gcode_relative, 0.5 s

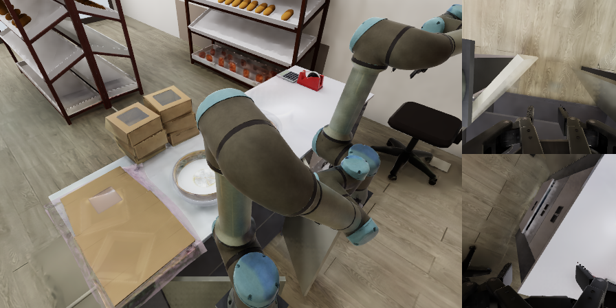R 113 -891 689, 31 -6 -95, 83 50 24, 88. L 11 -89 428, 12 -2 -99, -15 99 -4, 38. Camera -142 542 1275, 51 -52 -68, -71 -70 0

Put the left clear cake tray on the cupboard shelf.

T2 G91 G1 X26.9 Y5.6 Z1.5 A1.4 B-3.1 C4.9 S44.3
